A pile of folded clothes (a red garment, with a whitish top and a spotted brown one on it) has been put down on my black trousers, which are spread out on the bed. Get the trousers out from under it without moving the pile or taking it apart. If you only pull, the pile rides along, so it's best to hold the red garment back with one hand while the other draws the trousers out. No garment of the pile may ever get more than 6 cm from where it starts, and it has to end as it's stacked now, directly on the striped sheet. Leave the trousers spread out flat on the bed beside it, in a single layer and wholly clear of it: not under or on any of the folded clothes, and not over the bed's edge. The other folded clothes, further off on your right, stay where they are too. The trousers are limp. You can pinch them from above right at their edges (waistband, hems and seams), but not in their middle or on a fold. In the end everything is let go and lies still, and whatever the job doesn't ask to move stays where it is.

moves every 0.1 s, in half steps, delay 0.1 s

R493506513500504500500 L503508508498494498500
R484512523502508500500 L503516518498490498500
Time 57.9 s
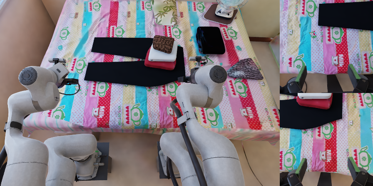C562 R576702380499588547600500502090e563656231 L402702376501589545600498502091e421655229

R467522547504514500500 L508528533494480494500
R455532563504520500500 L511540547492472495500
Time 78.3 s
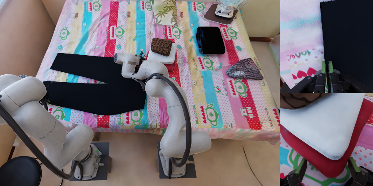C562 R526792481574559532539500408091e538705369 L327793384500600500525500597009e382645322

L504496502
L502498498
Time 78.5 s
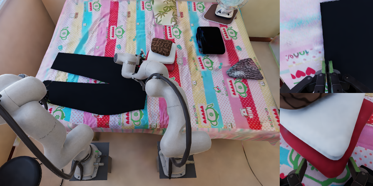C562 R526791481574559532540500408091e538705369 L328792385500600500525500597009e382645322

L502498494
L502498494
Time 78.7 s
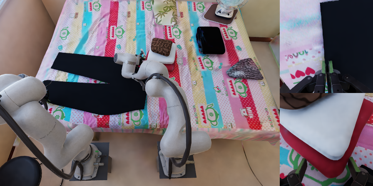C562 R526791481574559532540500408091e538705369 L328792385501600501525499597009e382645322

L502498494
L502498494
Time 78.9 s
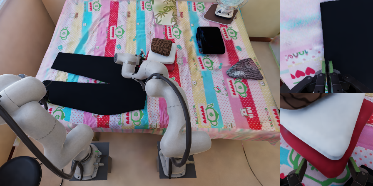C562 R526791481574559532540500408091e538705369 L328792385501600501525499597009e382645322

L502498496
L502498496
L502498496
L502498496
L502498496
L502498496
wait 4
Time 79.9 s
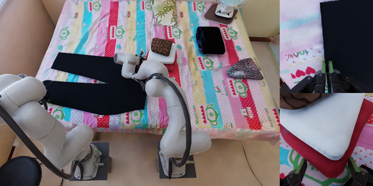C562 R526791481574559532539500408091e538705369 L328792385501600500525499597009e382645322

R494498496 L500504498500502502490
R488496495 L498508498500504502490
R469492486 L496512500500506502490
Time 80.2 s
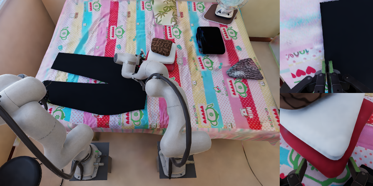C562 R526791481574559532539500408091e538705369 L328792385501600500525499597009e382645322

R452486479 L494516502500508502490
R440470468 L492518503500508502490
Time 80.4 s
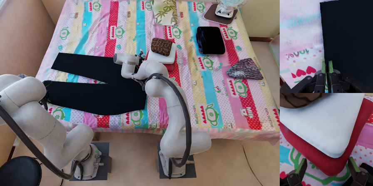C562 R524791481574559533540500408091e537704369 L328792384501600500526499597010e382645322

R437458459 L490518505500508502490
R452438451 L490518505500506502520
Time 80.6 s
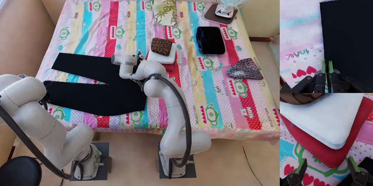C562 R519789480573559534542501409091e536703368 L328792384502600500527500596010e382645322

R466428446496506500500 L490518505500506502520
R482418445494506500500 L490518507500504502530
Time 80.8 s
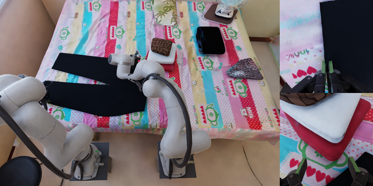C562 R515785478573558535542502409091e534701367 L328792384502600500528500596014e382645322

R494414444494506500500 L490516507500502502521
R500414442494506500500 L489492509500500502513
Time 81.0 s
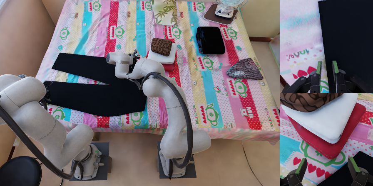C562 R513779476574558535542502409091e534696366 L329793384502600500530500595033e382645322

R502416442494506502500 L487466509
R504416440494504502500 L493418511502500504525
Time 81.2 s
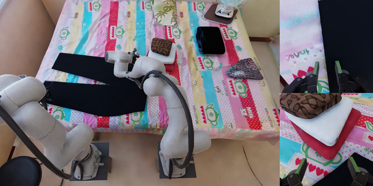C562 R512772473574557535541502409091e535690365 L329793384502600500530500595041e382645322

R504416440492504503500 L501376508500500502524
R504432446492504503500 L510364505500498502540
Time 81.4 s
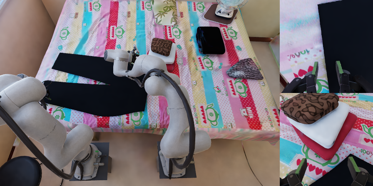C562 R512766471574557535541503409091e536684364 L328789384501600500530500595049e384643321

R503450454492504503500 L516376503500498500535
R503468460494504500500 L522402502502498500526
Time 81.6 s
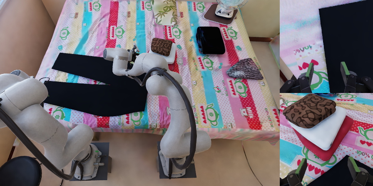C562 R512760469574557535541502409091e537679362 L327779385500600499531500595069e388640317

R502480466492504501500 L524430500502498498516
R502486468492506503500 L526450500502498498506
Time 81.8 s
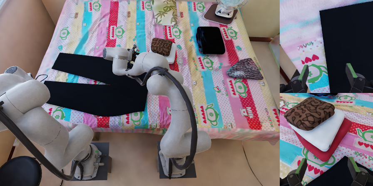C562 R512757467574557536542502409091e538676361 L328772385500600500531501595087e392637314

R500488472492506505500 L524460500
R500490476494506504500 L520472501
